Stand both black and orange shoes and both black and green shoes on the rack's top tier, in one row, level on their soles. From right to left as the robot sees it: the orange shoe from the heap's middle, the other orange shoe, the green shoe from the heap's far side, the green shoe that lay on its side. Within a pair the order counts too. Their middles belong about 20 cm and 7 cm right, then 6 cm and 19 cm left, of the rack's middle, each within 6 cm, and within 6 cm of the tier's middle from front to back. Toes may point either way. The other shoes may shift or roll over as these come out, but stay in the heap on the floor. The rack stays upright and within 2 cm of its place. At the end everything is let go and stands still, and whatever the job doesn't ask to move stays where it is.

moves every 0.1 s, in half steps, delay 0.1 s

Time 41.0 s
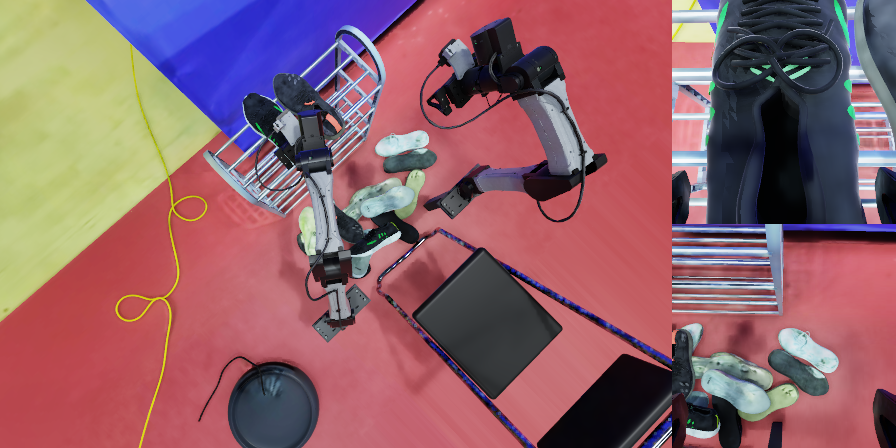C586 R567683351465588533568501573098 L464711327453576545571502570097

R468554472499508496500 L518444466506498499500
R466556472502508498500 L516440456
R463558469502508498500 L517440450
R465560466502508498500 L499446443
R465560466502510498500 L483458434
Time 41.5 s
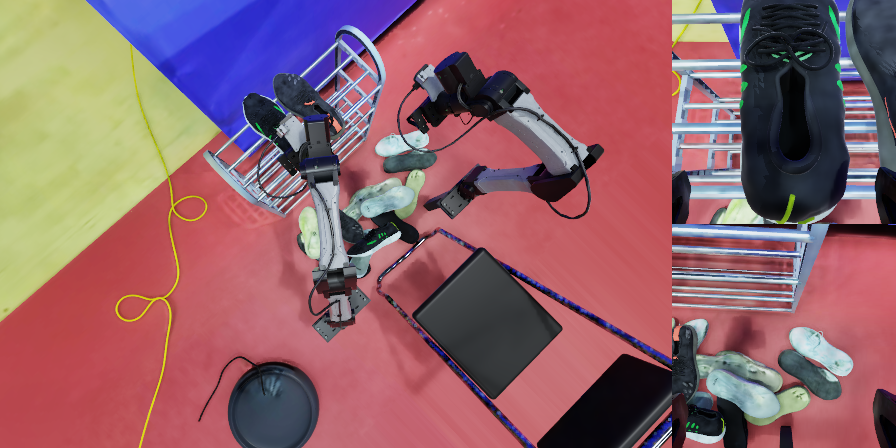C586 R557696344466588531567499574098 L468700319453575546571501570097

R467560468504510497500 L470468429
R467560468504510499500 L463474434
R469564467504510497500 L457480439
R469568469503510495500 L460484443
R469570469503510495500 L469490457
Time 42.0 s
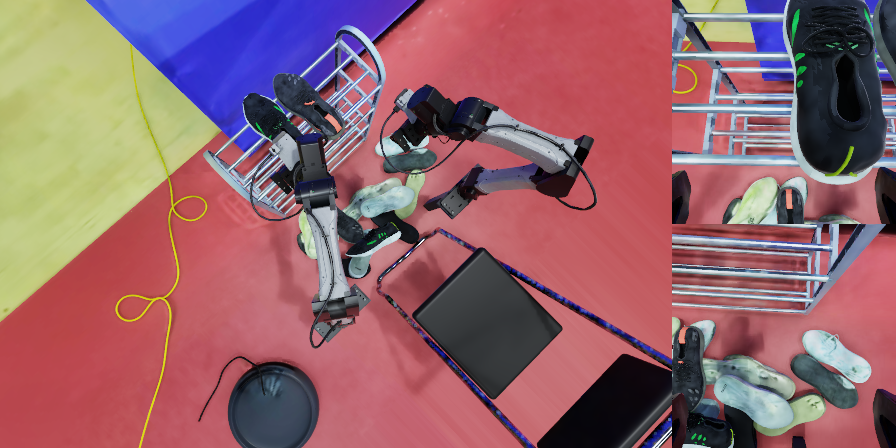C586 R547708336465588533566499575098 L464694306452575546570501572097

R469574467503510495500 L475492468
R473572469503510495500 L481496475
R486552480503510495500 L487500484
R491544485503510495500 L488500492
R489540486506508499500 L489500496
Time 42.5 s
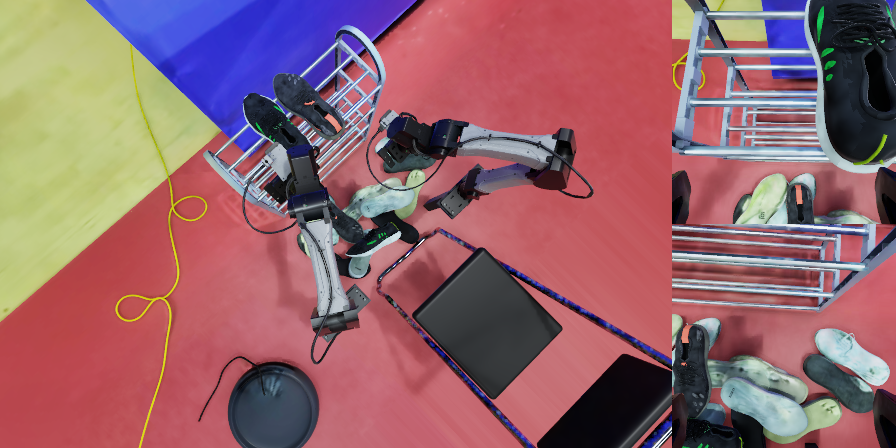C586 R540720329466588534567497575098 L461692300452575546570501571097

R488544482504506497500 L489502498
R495542485503506495500 L489500498
R496534489503506495500 L491500498
R499524494504506497500 L493500497
R501522496504506497500
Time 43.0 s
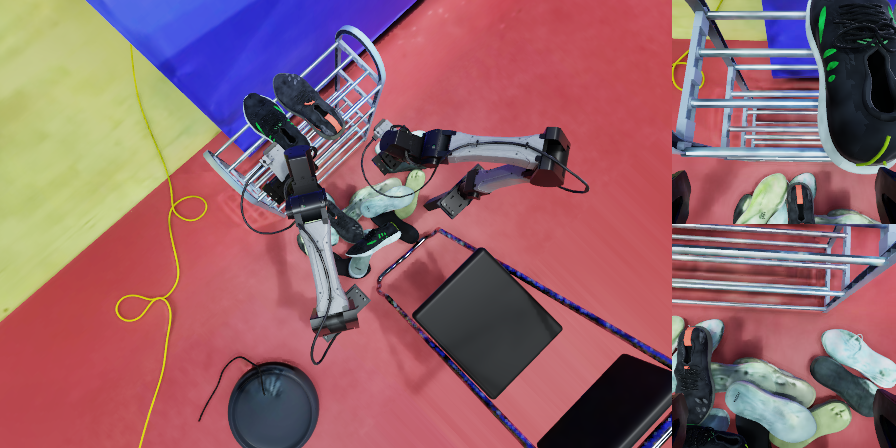C586 R537725325466587535567497574098 L460692300453575546571501571097

R501522496504506497500
R499524494504504497500
R499526494504504497500
R501526494504504497500
R504522497503504495500
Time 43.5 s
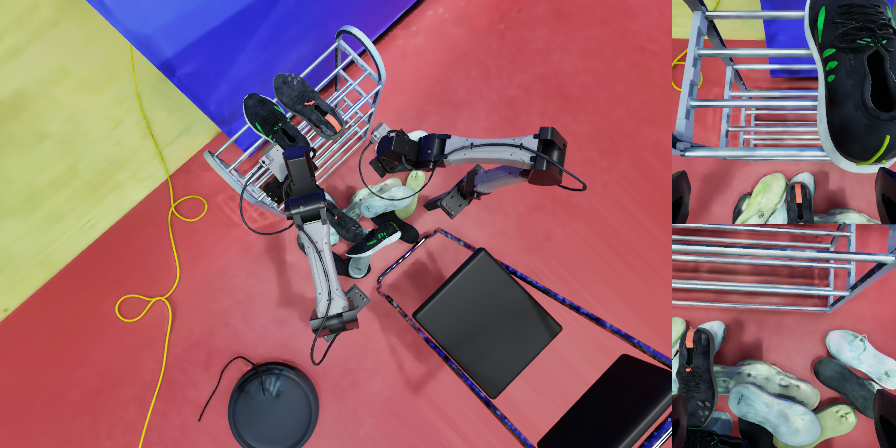C586 R535728323465587535567497574098 L460692300454575547571500570097

R506516501503504495500
R507512503504504497500
R505510503504504497500
R504510501
R506510501
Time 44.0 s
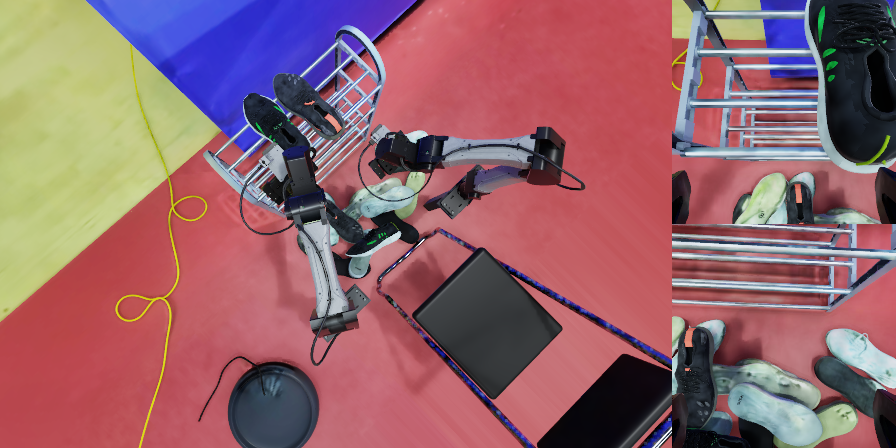C586 R535729323466587536568496573098 L460692299454575547571500570097

R506508501
R504506501
hold
hold
hold
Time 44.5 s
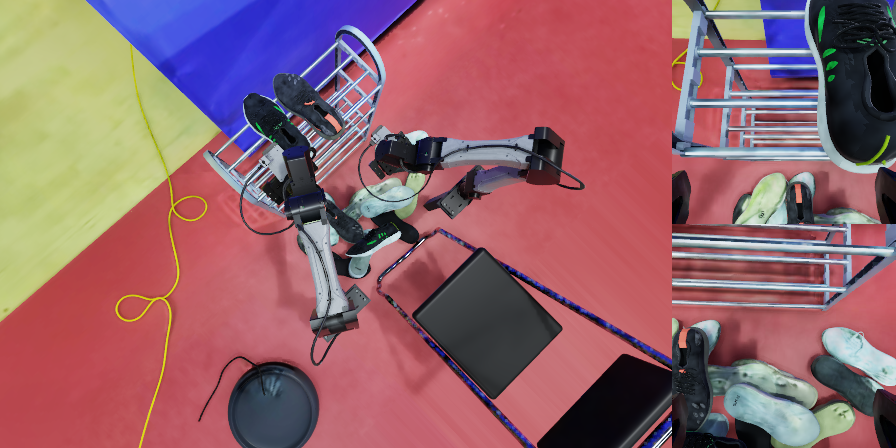C586 R536730323468587537569495572098 L460692299454575547571500570097

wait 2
R496502499
R483508495
R465518489502498502500
R445528480
R428536474505500505500
R410544465507500507500
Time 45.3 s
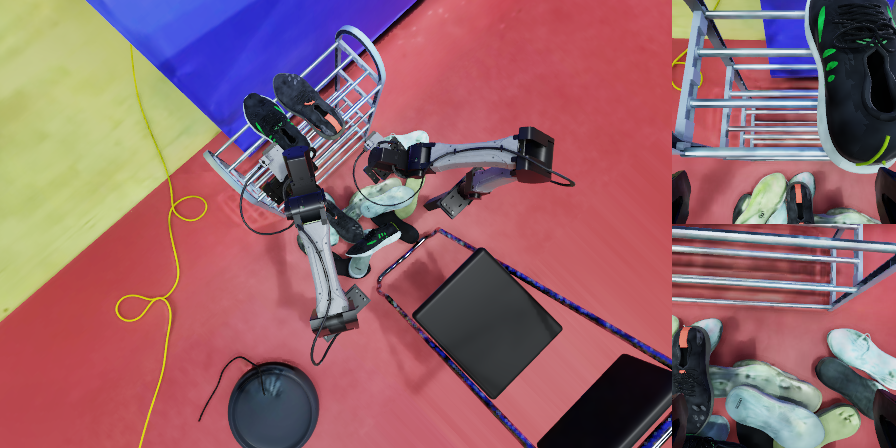C586 R531737320468587537567493574098 L460692299454575547571500570097

R397550455508502511500
R395564445509502513500
R399580434509504515500
R408596424511504514500
R418610414511504514500
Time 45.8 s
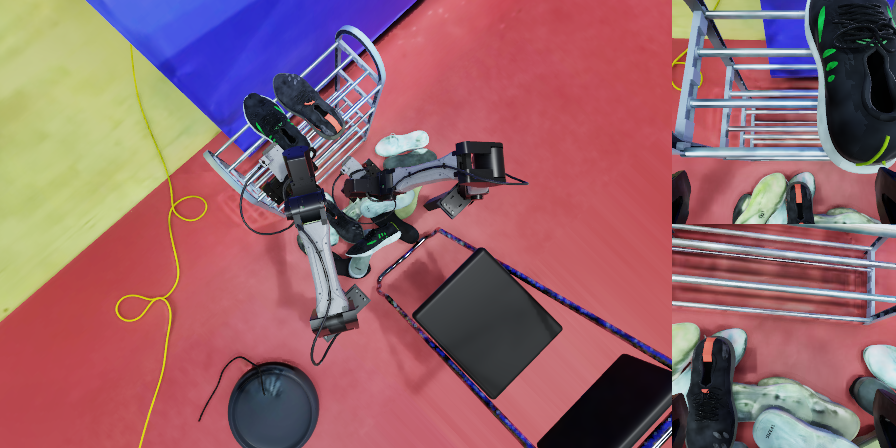C586 R512755307464584540565492576098 L460692299454575547571500570097

R431620410509504517500
R447626408508504519500
R466628411508504519500
R483628416508504519500
R497624421508502519500
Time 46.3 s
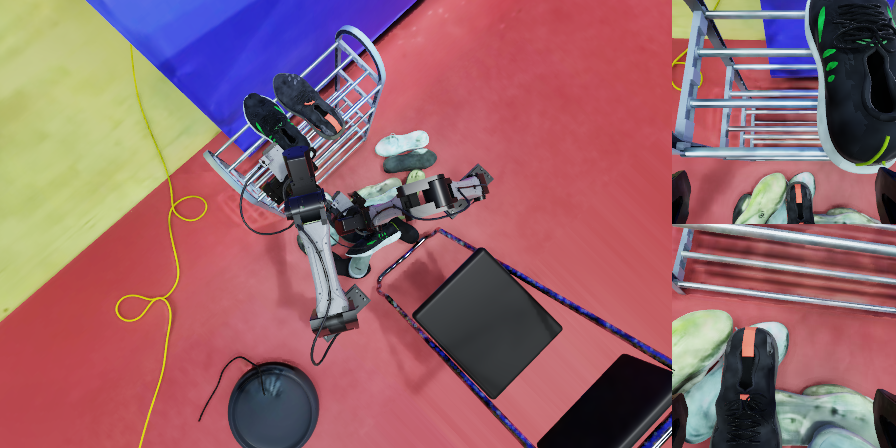C586 R503786286455578544563493578098 L460692299454575547571500570097

R507616431506502519500
R515604444506502519500
R518588456503504518500
R516570466503504516500
R509550476503504514500
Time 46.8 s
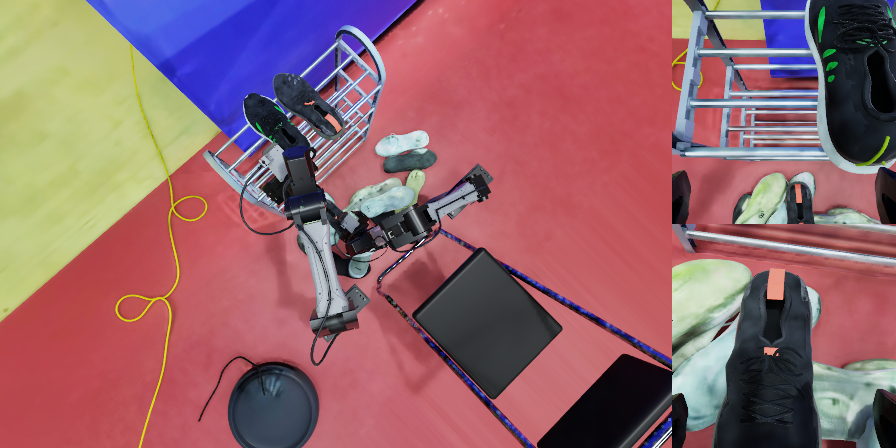C586 R509812272447572545561495579098 L460692299454575547571500570097

R499528486502504512500
R489508494500504510500
R483496497500504508500
R481492498499504506500
R483494497
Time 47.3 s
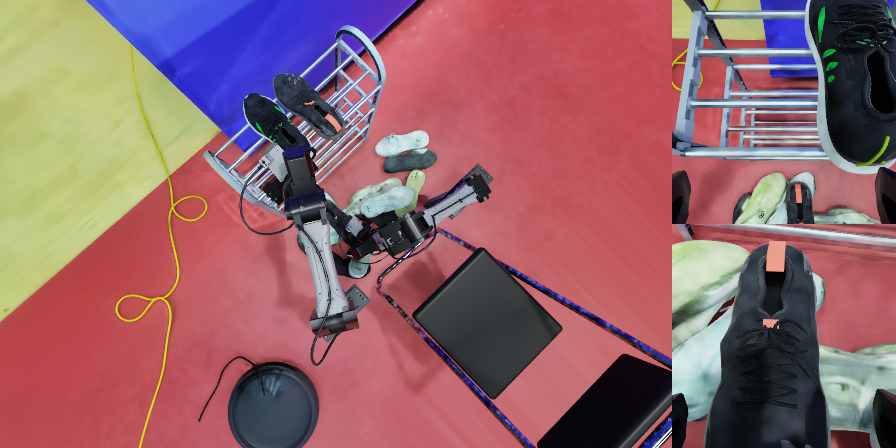C586 R512818270445570546561497579098 L460692299454575547571500570097

R483494497
R485496497
R490498500
R496500503
R501502504
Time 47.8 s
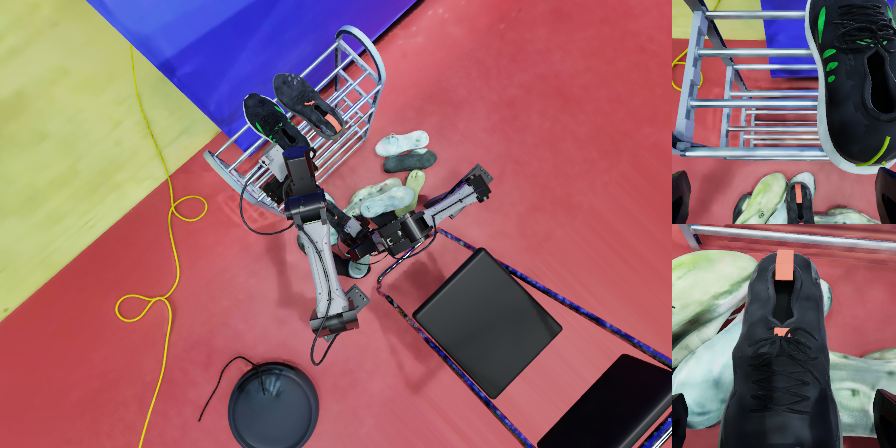C586 R509817269444569546562499578098 L460692299454575547571500570097

R503502504
R501502504
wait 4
R485512509
R473522520
R458538533
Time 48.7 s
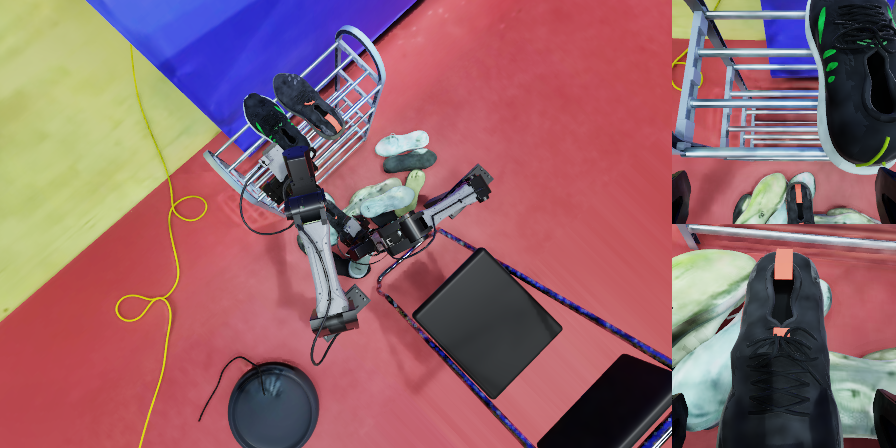C586 R509818270444569546563499578098 L460692299454575547571500570097

R451546542499498496500
R458540533499496494500
R462540524499494494500
R459540518497492496500
R462542516497492496500
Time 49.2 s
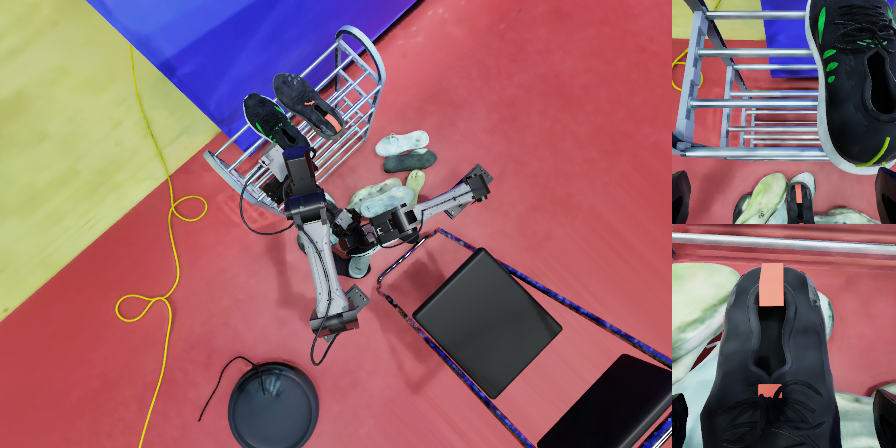C586 R500826278445568548565499576098 L460692299454575547571500570097

R469540518499492496500
R474532515499492496500
R477524509499492496500
R480516502498492498500
R484510499498494498500
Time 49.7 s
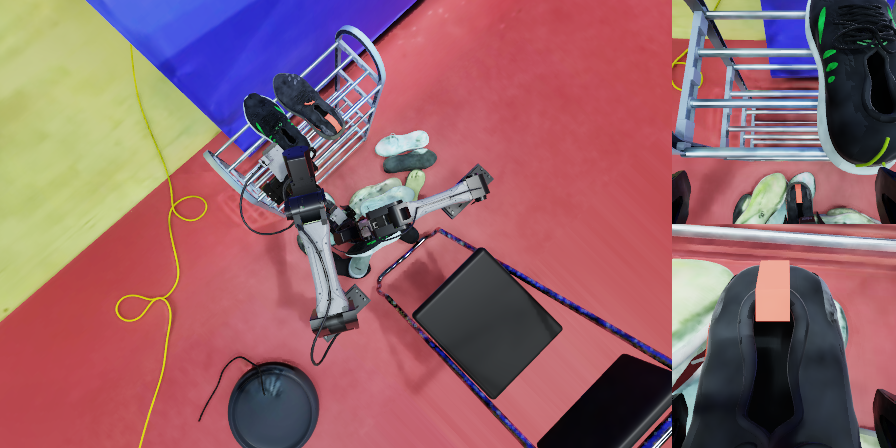C586 R495833282445569548564498576098 L460692299454575547571500570097

R489508498498494498500
R493504495498494498500
R495504495497496496500
R495502495
R495502495
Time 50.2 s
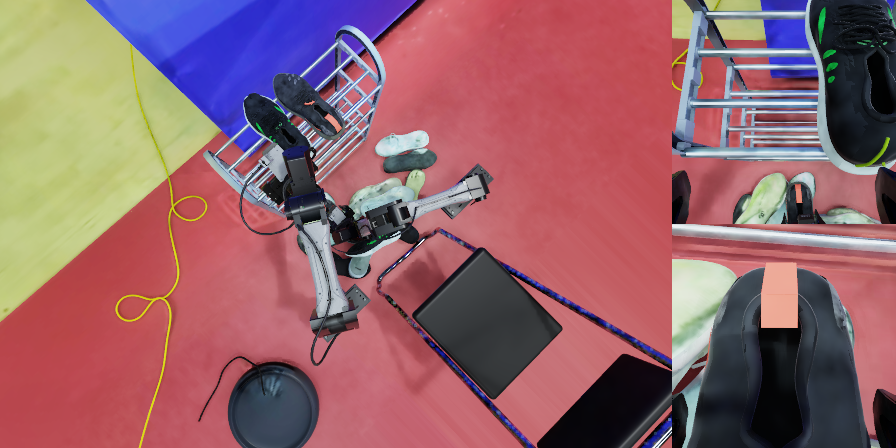C586 R494834282445569547564498577098 L460692299454575547571500570097

R498502498
R498502498500496498460
R500500500500498500460
R500500498500498500462
R500500498500498500462
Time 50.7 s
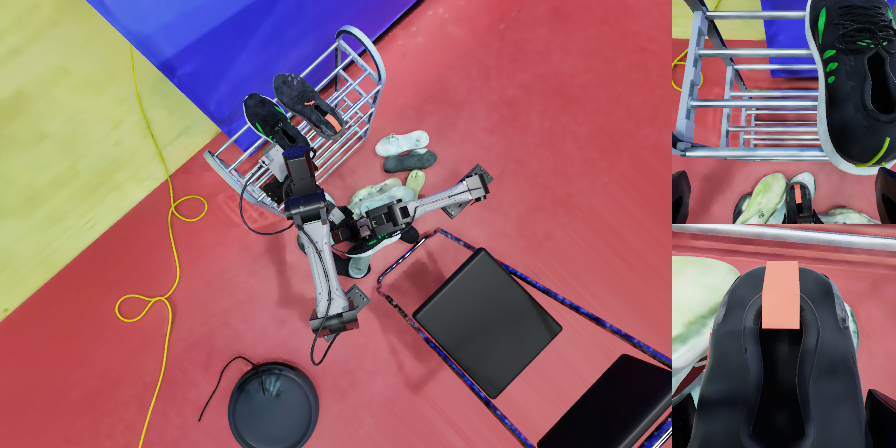C586 R493835282445570546563498578090 L460692299454575547571500570097

R500500498500500500462
R498492500503500506490
R496482501506500509490
R495470505511500514490
R496460513518502517490
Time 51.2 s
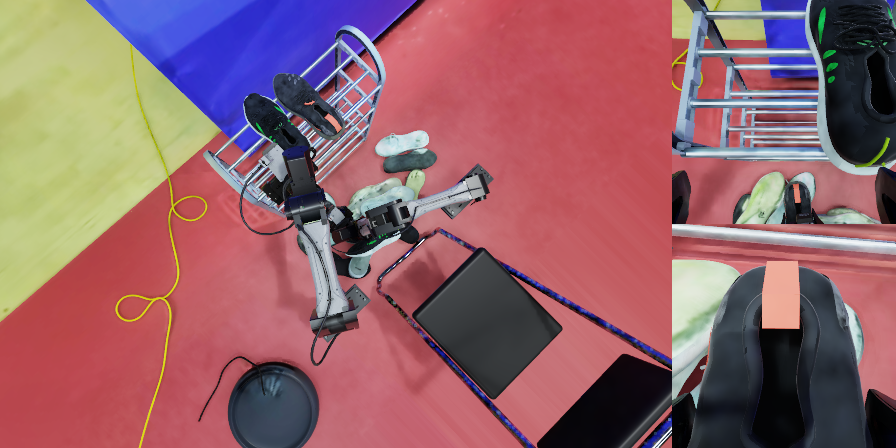C586 R492834282443568545562500579090 L460692299454575547571500570097

R479432529522504520490
R459406541525504522490
R447382541517506513490
R434356539510506508490
R429364522505506513490
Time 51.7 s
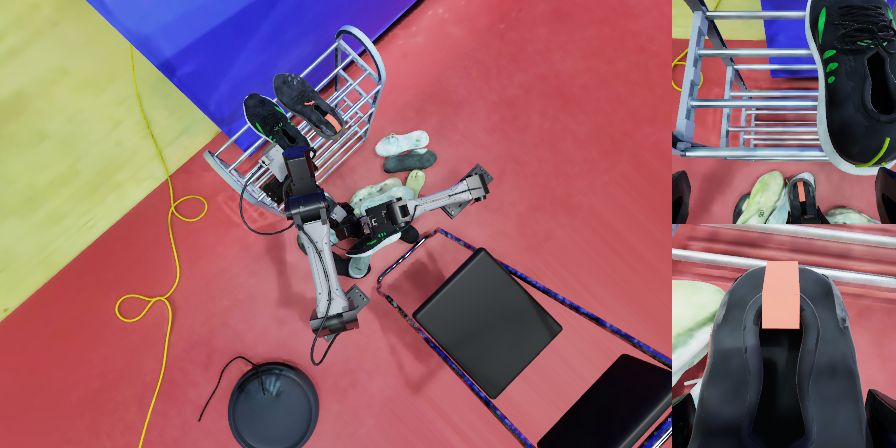C586 R493829288440563550560495580090 L460692299454575547571500570097

R430376506499504516490
R451400501498504509490
R472428501
R471438498498502509490
R469440498498504513490
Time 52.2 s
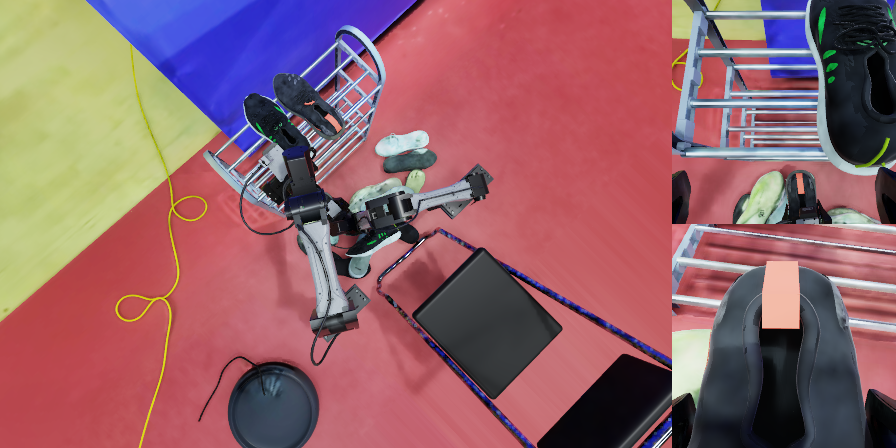C586 R487818290441563550561494579090 L460692299454575547571500570097

R469440498500504512490
R467438498501504514490
R467438498501504514490
R467442498500504512490
R471452500500504512490
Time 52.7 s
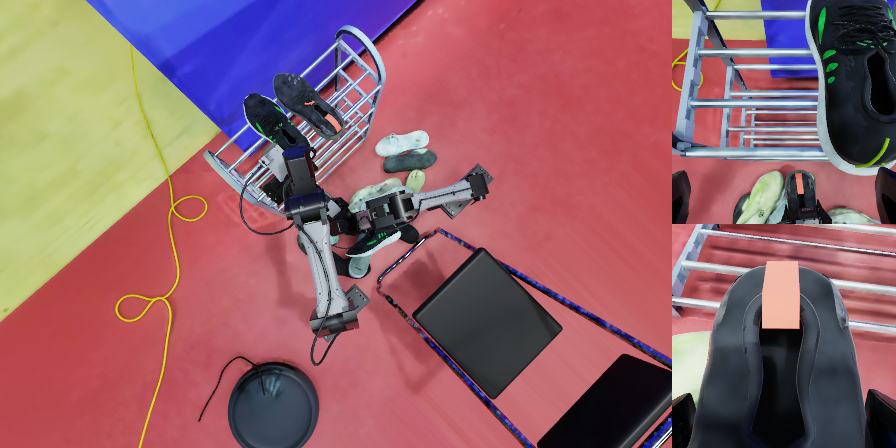C586 R486815290440562550561496579090 L460692299454575547571500570097

R484472503502504508490
R499492504
R505504505
R505506503
R504506501
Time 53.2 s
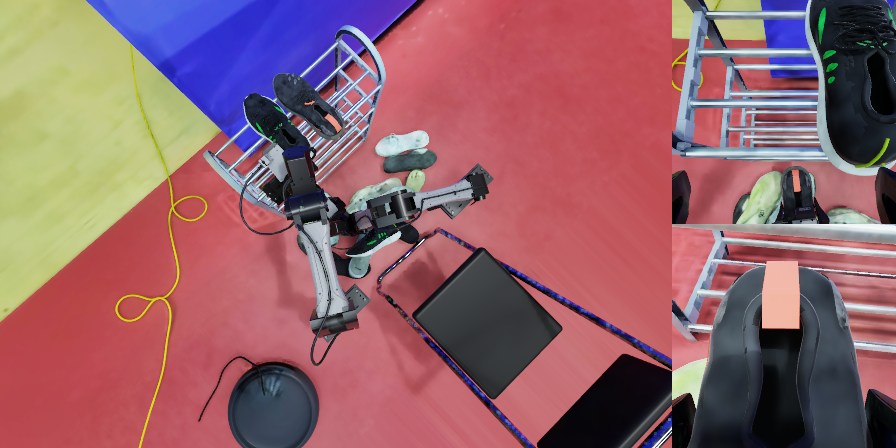C586 R483810290438559551562498578090 L460692299454575547571500570097

R504506501
R504506499
R504506499
R504506499
R504506499
R504506499
R507484495498500498490
R512464489497500496490
R512420479495498495490
R500374467494498499490
R491344455491496506490
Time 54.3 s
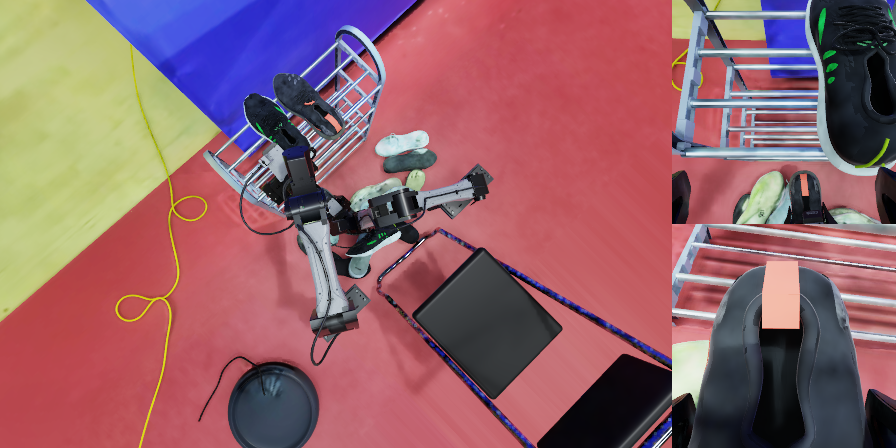C586 R489807291443563553563492577090 L460692299454575547571500570097

R494338448489494508490
R508350456489492504490
R520362466490494500490
R521366473490494500490
R518362476490494502490
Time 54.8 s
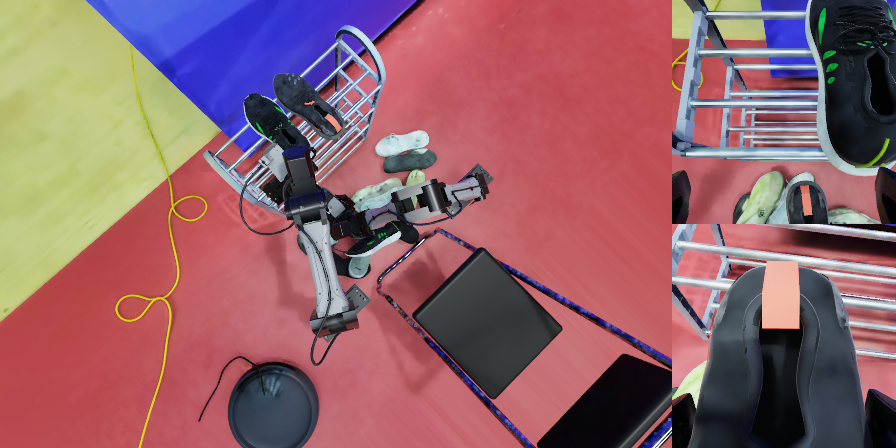C586 R492776287443565550562494579090 L460692299454575547571500570097

R517360480491492504490
R515358485491492506490
R518362490491492506490
R520364496493492504490
R521366504493492504490
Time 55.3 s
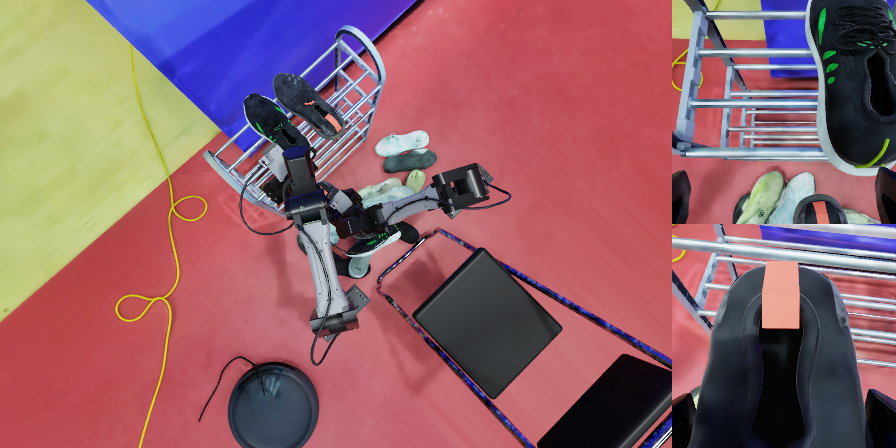C586 R496748286441566547561498580090 L460692299454575547571500570097

R520366510493492504490
R519364515495490505490
R516362521495490507490
R511356524496490509490
R508350529494490509490
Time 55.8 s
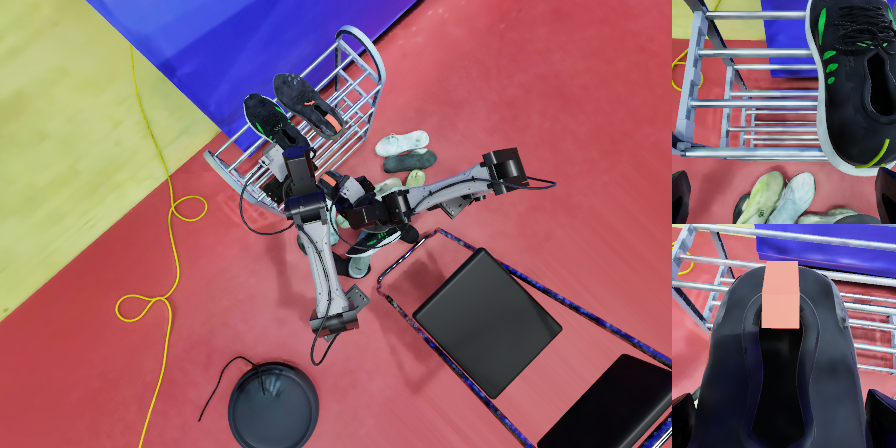C586 R504723291441567544559499581090 L460692299454575547571500570097

R508348539494492511490
R509352547496492511490
R512366561496492509490
R512378571497492507490
R508404572497494505490
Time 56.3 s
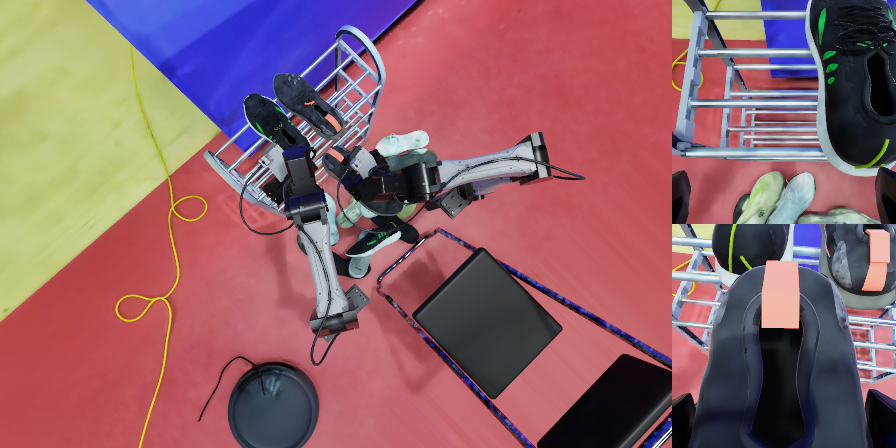C586 R509699305440566544561502579090 L460692299454575547571500570097

R505422564499492504490
R501438559498492502490
R498452533498490502490
R495454538497490505490
R495456548497492505490
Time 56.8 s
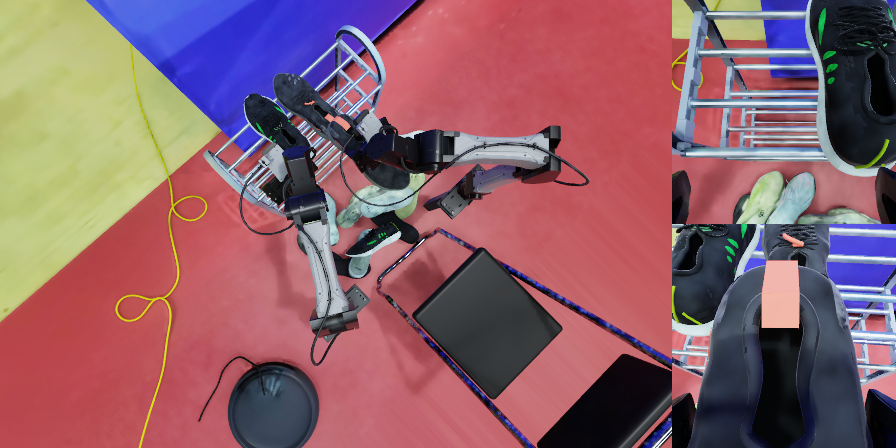C586 R513690321443567547564501577090 L460692299454575547571500570097

R496454564497494505490
R492458542499492506490
R488470541499490504490
R483480550498492502490
R481478567498494502490
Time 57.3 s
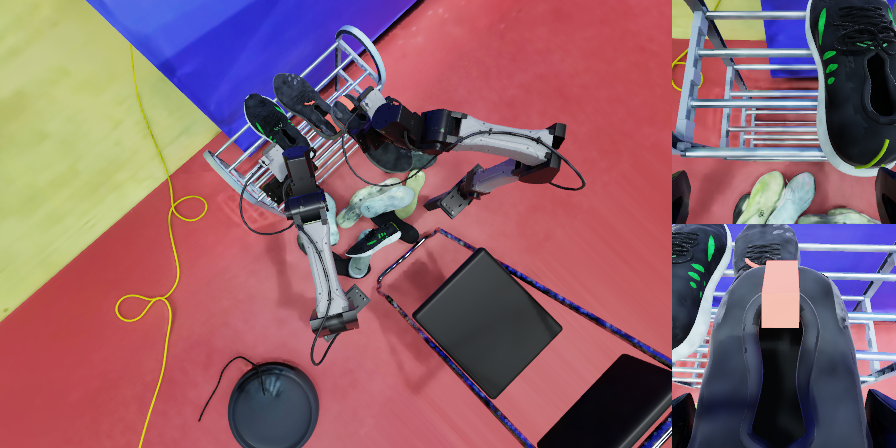C586 R515686334444567549567502574090 L460692299454575547571500570097

R477482547500492502490
R470494545500490502490
R468500553498490502490
R464502568498492502490
R471500549498492502490
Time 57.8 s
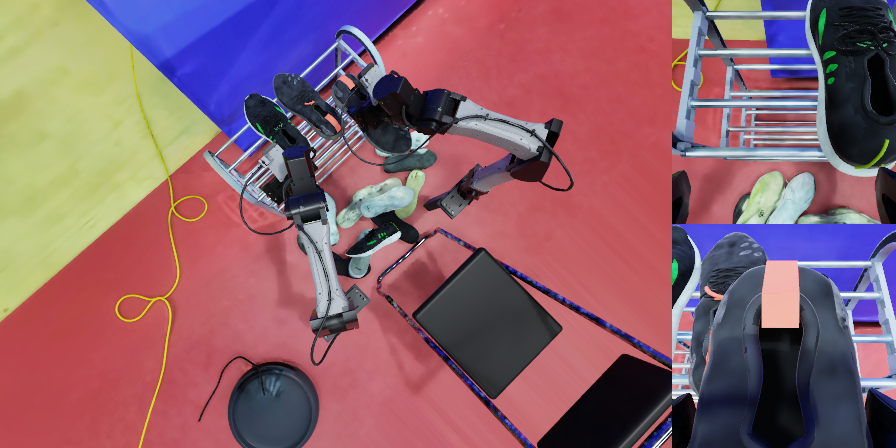C586 R515687348446567551570501572090 L460692299454575547571500570097

R466502545498492502490
R461504552498492502490
R454510566501492504490
R463510548500492502490
R460514545500492502490
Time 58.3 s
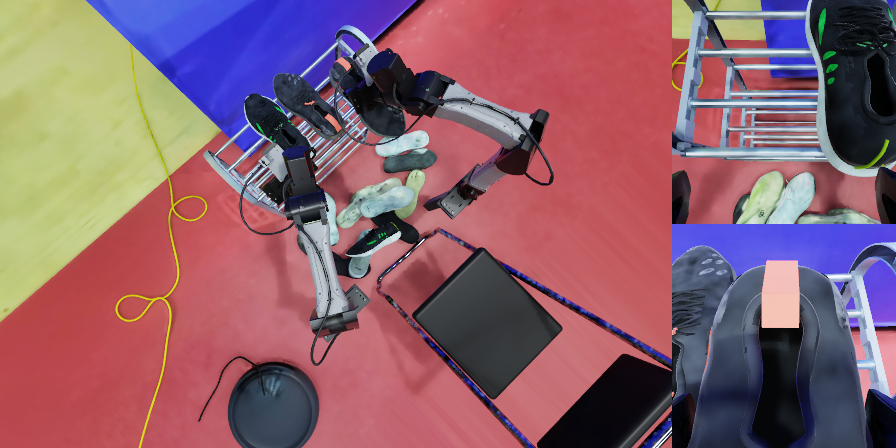C586 R513691362450568554573500569090 L460692299454575547571500570097

R452516548499492504490
R443520560499494506490
R458518543498494502490
R451522540500494502490
R441518542501492504490
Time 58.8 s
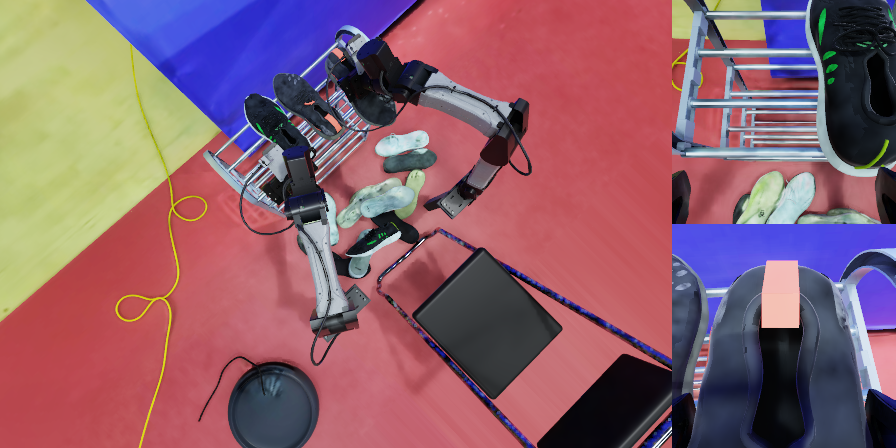C586 R509698373452569555575499566090 L460692299454575547571500570097

R431522552501494506490
R449522541501494504490
R452518536499494504490
R449508530501492504490
R445504531501492506490
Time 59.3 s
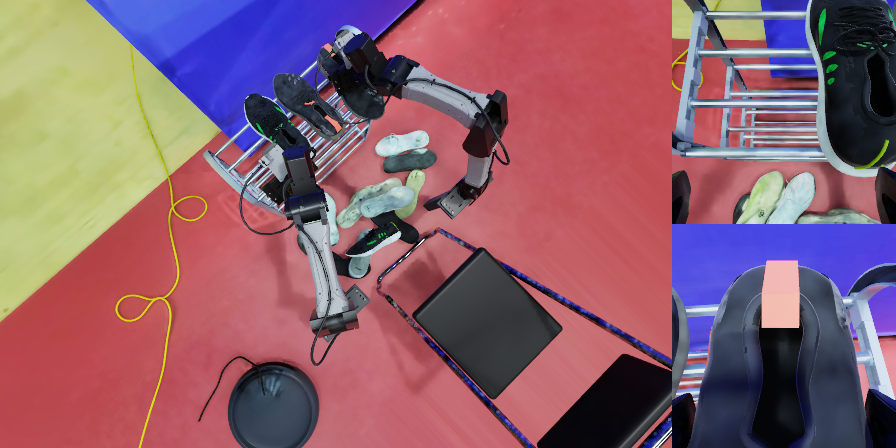C586 R501704382453568556576498565090 L460692299454575547571500570097

R452510528501490504490
R460510522499492504490
R467504517499490504490
R466498513499490504490
R465498511499490504490
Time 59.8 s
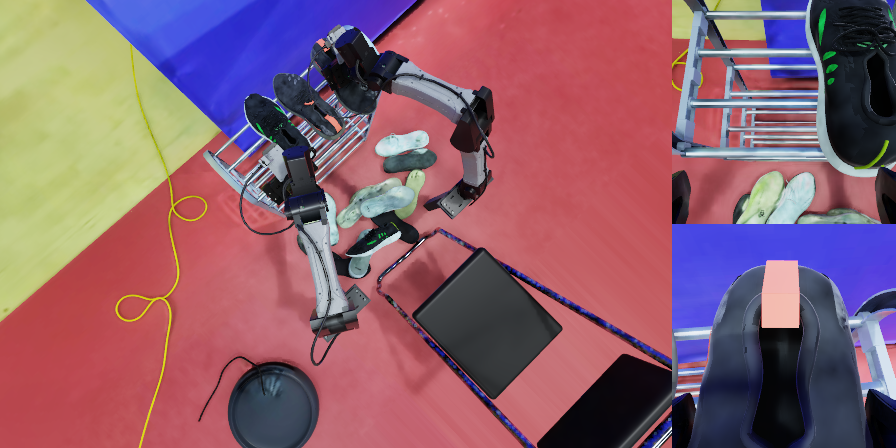C586 R497707387453568557576498565090 L460692299454575547571500570097

R465502509499490504490
R467506509498490502490
R467508510496490503490
R471504508496490503490
R474502505499490504490
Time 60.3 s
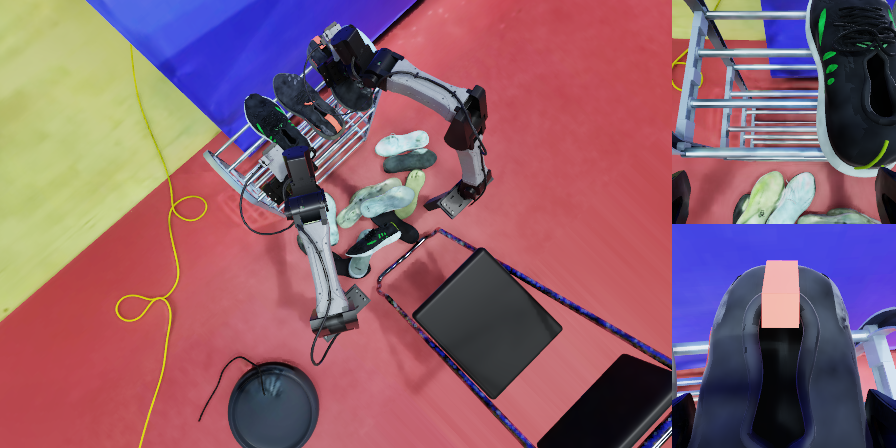C586 R494707389453567557576498565090 L460692299454575547571500570097

R478500500499490504490
R477498498499490504490
R479500498498490502490
R479500498499490504490
R481500498498492502490
R487500498498494502490
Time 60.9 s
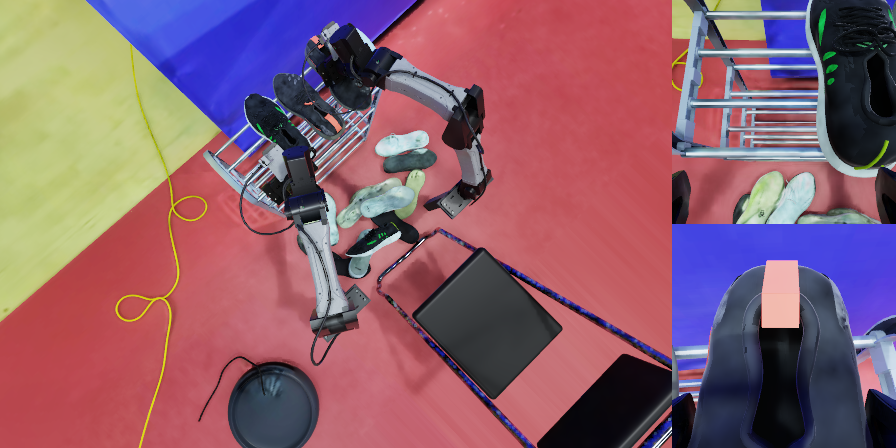C586 R492708389451567556575499566090 L460692299454575547571500570097

R492498500
hold
hold
hold
hold
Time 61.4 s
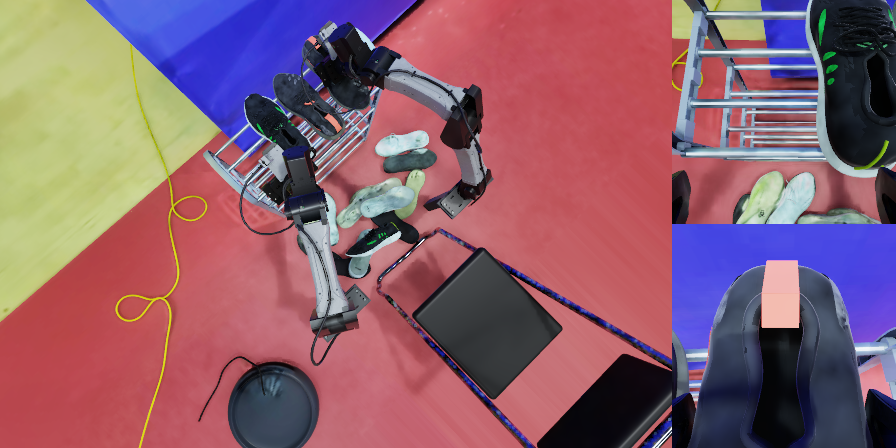C586 R491708389449567554573500568090 L460692299454575547571500570097

hold
R507508495
R512516489502502502490
R517526484503502504490
R529530474502502500490
R526496477
R523486481
R518486488
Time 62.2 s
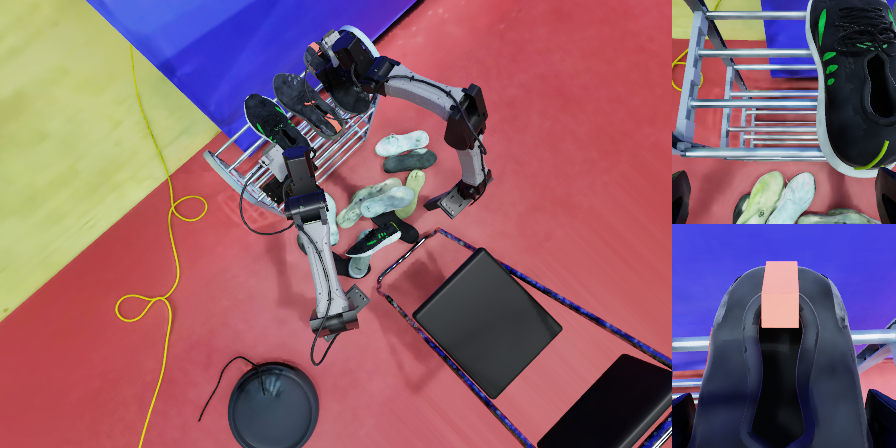C586 R492714389448565555573501568090 L460692299454575547571500570097

R518486488
R518486488502502500514
R518486488502502500509
R513486491502502500508
R507496495
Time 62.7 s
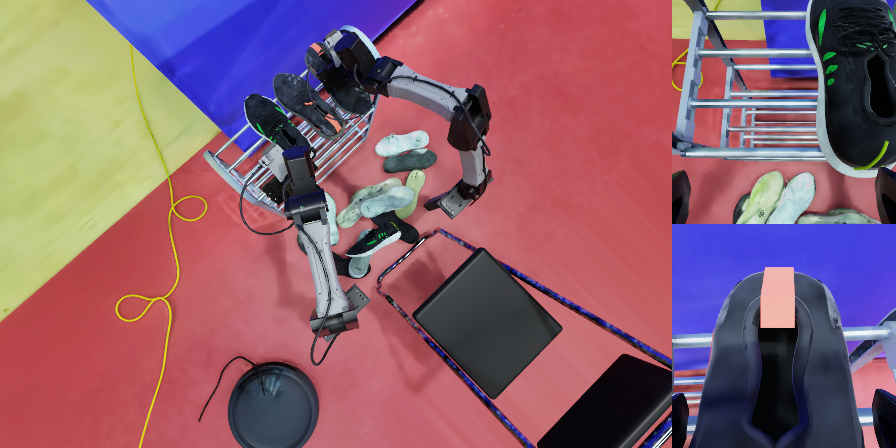C586 R493711388448564557574500568097 L460692299454575547571500570097

R503516495
R501524496
R506508487 L511506492497506496500
R512494479 L523510483496512493500
R520476469 L546526473493524485500
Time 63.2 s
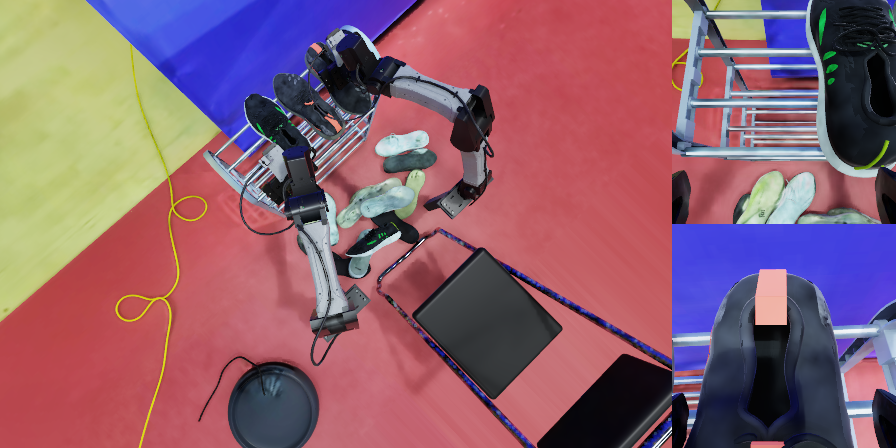C586 R495711387449564557574499567097 L460693299454576547571500570097

R526456464 L562536465491534477500
R535442459 L571546468489538474500
R539438451 L572554472489540474500
R533452459 L559548480491534477500
R531458459 L560554482491534477500
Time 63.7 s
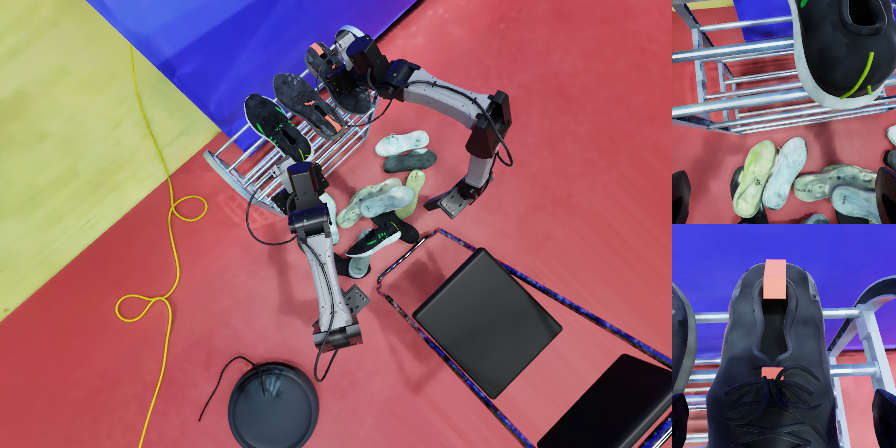C586 R502702380448564557573499568097 L470700292472583547582496557097

R533464459 L562558482491536475500
R530474464 L554552483491532477500
R521474473 L554556485491532477500
R518480478 L556560485493534477500
R515492481 L554558483493532477500
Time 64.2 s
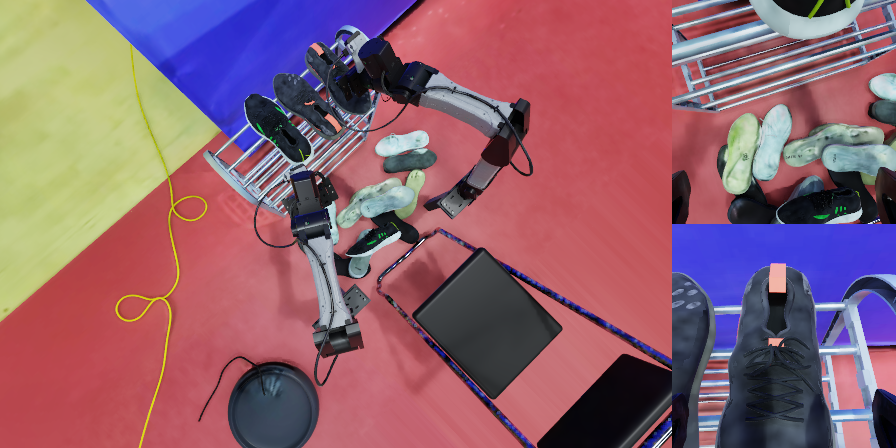C586 R507694374448563557573499568097 L479711288490589545590489542097

R507498486 L556560483491532477500
R502502491 L556562485493534475500
R501504494 L552562486491532477500
R501504494 L554572485491532475500
R499502496 L557582487489534474500
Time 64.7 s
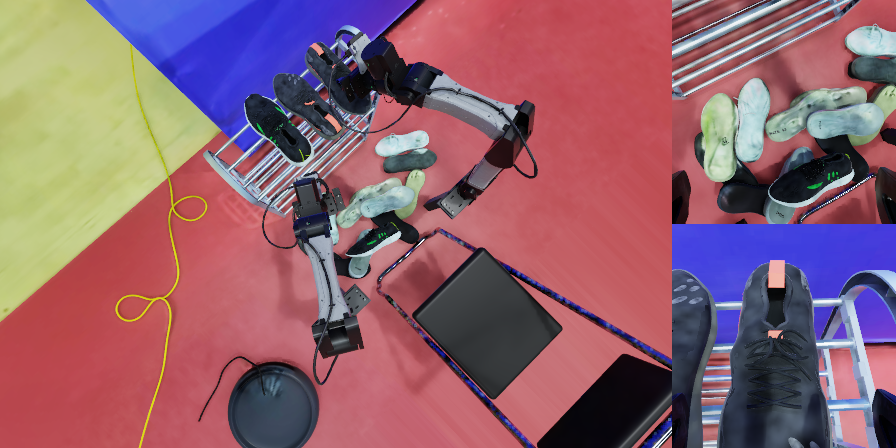C586 R509693372448564557574499568097 L487722284508591541594480526097

L554588483485532474500
L555592481484532472500
L556590483486534472500
L555586481486532472500
L557590479486532472500
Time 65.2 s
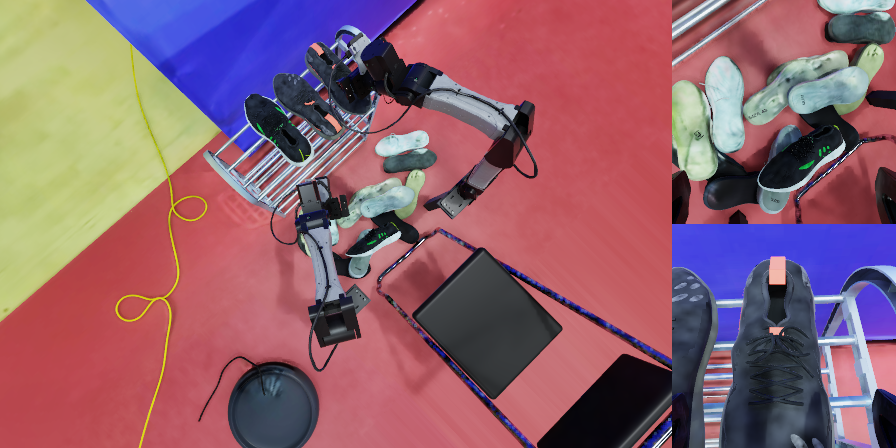C586 R509694372449564557574500567097 L495736281525592531595470511097

L559588478488534472500
L559586478488532472500
L560586476488534472500
L560586476490534469500
L560584474490532469500
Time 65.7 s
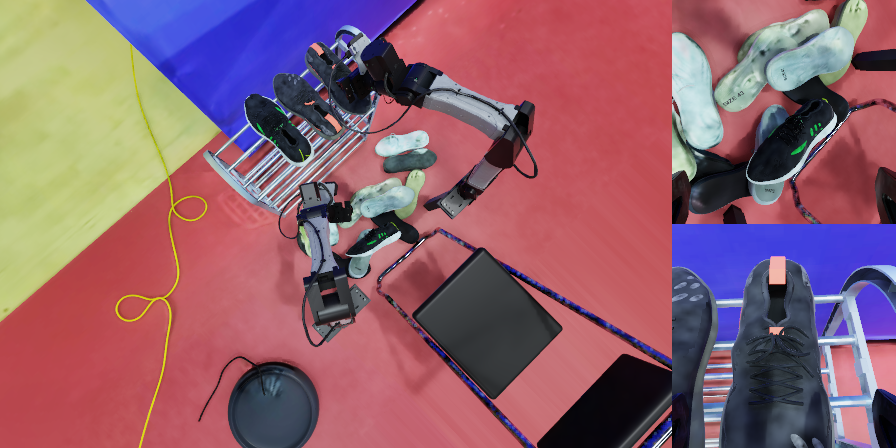C586 R509694372449564557574500567097 L501751278541589519591459498097

L560578472490530471500
L556564475493528475500
L553554479495524476500
L548546482496520478500
L542538484494516481500
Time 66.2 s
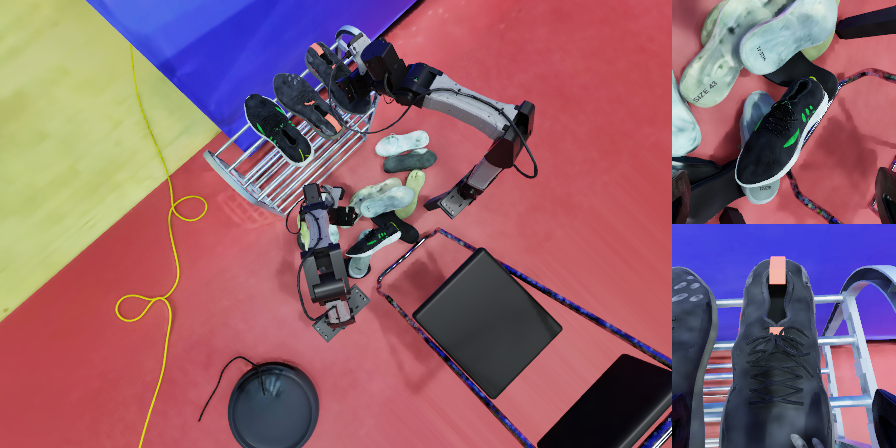C586 R509694372449564557574500567097 L507764275552585509585449487097

L536528487497514482500
L533524491497512484500
L533522493497510484500
L534524495497510484500
L532524498497510486500
